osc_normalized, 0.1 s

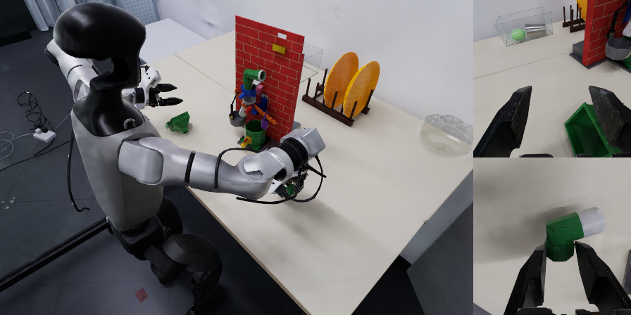R 315 -240 51, 14 1 -99, 11 99 2, 27. L 262 231 121, 95 -19 -26, -23 -96 -15, 59. Camera -118 -534 683, 44 54 -72, 77 -64 0

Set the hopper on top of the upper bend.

[0.005, 0.002, 0.002, -0.008, -0.009, 0.002, 1.00, 0.000, 0.000, 0.000, 0.000, 0.000, 0.000, -0.41]
